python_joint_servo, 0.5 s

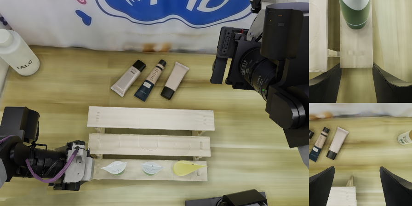R joints 5 64 64 -45 9 10, 298 -223 226, 72 -9 -69, -15 -99 -2, 72. L joints -4 73 29 -50 53 95, 137 105 41, -11 -79 -61, -99 13 2, 48. Camera 89 -10 658, 31 -10 -95, -10 -99 7
right.servo_j([0.082, 1.111, 1.117, -0.780, 0.150, 0.181])
right.gripper.move(0.072)
left.servo_j([-0.075, 1.276, 0.499, -0.877, 0.919, 1.654])
left.gripper.move(0.048)

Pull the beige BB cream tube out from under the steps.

right.servo_j([0.225, 1.278, 1.074, -0.726, 0.335, 0.457])
right.gripper.move(0.060)
left.gripper.move(0.036)
